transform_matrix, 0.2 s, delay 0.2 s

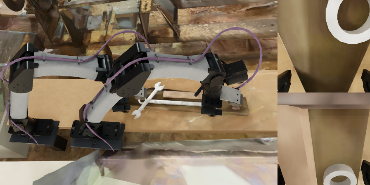R 135 -582 21, -1 -4 -100, -100 7 1, 90. L 137 -244 28, 0 1 -100, -99 -13 0, 90. Camera -253 -547 886, 43 26 -87, 12 -97 -23
right matrix: -0.075 -0.997 -0.009 0.135 -0.996 0.075 -0.042 -0.582 0.043 0.006 -0.999 0.021; gripper: 0.090
left matrix: 0.135 -0.991 -0.004 0.137 -0.991 -0.135 0.007 -0.244 -0.007 0.003 -1.000 0.028; gripper: 0.090

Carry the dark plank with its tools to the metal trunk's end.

right matrix: -0.075 -0.997 -0.009 0.135 -0.996 0.075 -0.042 -0.581 0.043 0.006 -0.999 0.021; gripper: 0.048
left gripper: 0.048
